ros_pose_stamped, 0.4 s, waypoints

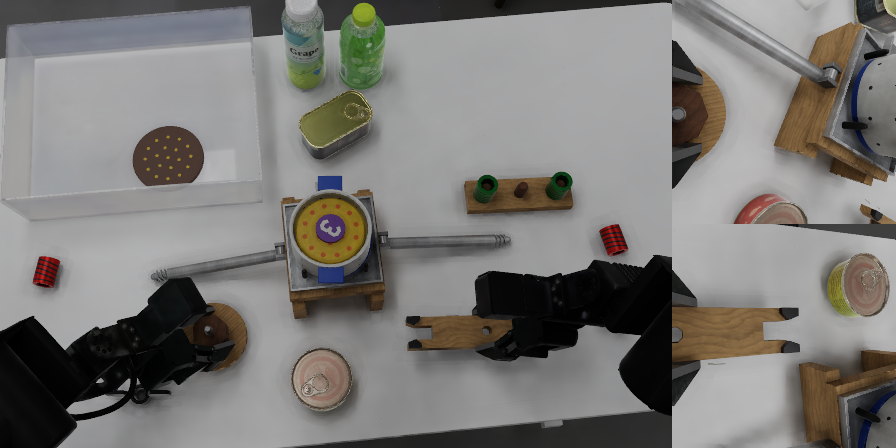R 418 -181 51, 0 50 -87, 100 0 0, 40. L 430 165 32, 33 -55 -77, -86 -50 -1, 45. Camera 217 14 1034, 33 -1 -94, -3 -100 0
right_pose: {position: {x: 0.4181, y: -0.1815, z: 0.0511}, orientation: {x: -0.683, y: -0.683, z: -0.182, w: 0.183}}
right_gripper: {position: 0.0399}
left_pose: {position: {x: 0.4303, y: 0.1651, z: 0.0315}, orientation: {x: 0.815, y: -0.469, z: 0.297, w: 0.167}}
left_gripper: {position: 0.0451}

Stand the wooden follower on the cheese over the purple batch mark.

right_pose: {position: {x: 0.4180, y: -0.1815, z: 0.0514}, orientation: {x: -0.681, y: -0.685, z: -0.185, w: 0.181}}
right_gripper: {position: 0.0264}
left_pose: {position: {x: 0.4302, y: 0.1645, z: 0.0461}, orientation: {x: 0.815, y: -0.469, z: 0.295, w: 0.168}}
left_gripper: {position: 0.0284}
